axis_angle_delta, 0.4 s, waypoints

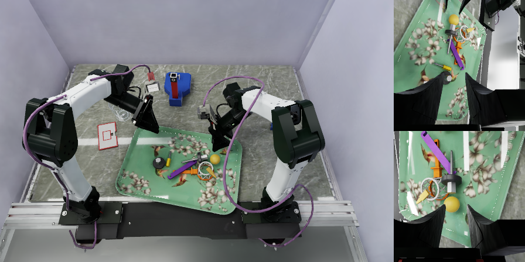R 236 -116 82, -25 67 -70, 94 -1 -35, 39. L 259 89 168, -21 -86 -47, -78 -14 60, 37. Camera -197 -38 878, 53 -2 -85, -1 -100 1

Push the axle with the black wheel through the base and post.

right position: -0.9 0.0 0.0; rotation: -0.04 1.00 0.06 2.8; gripper: 3.9
left position: -0.1 0.0 -0.1; rotation: 0.30 0.86 0.41 0.9; gripper: 3.8
